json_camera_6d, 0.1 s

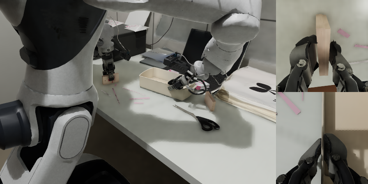R 145 -17 951, -60 38 70, 58 -39 71, 3. L -143 -74 1090, 8 85 52, 46 43 -78, 16. Camera 492, 0 -88 -48
{"right": {"position": [0.145, -0.017, 0.951], "rotation": [-0.546, -0.838, -0.020, 0.580, -0.395, 0.713], "gripper": 0.003}, "left": {"position": [-0.143, -0.074, 1.090], "rotation": [0.886, -0.299, 0.355, 0.458, 0.434, -0.776], "gripper": 0.016}}

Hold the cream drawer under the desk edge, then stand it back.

{"right": {"position": [0.144, -0.029, 0.942], "rotation": [-0.542, -0.840, -0.019, 0.579, -0.389, 0.716], "gripper": 0.000}, "left": {"position": [-0.145, -0.072, 1.090], "rotation": [0.887, -0.292, 0.358, 0.456, 0.435, -0.776], "gripper": 0.009}}
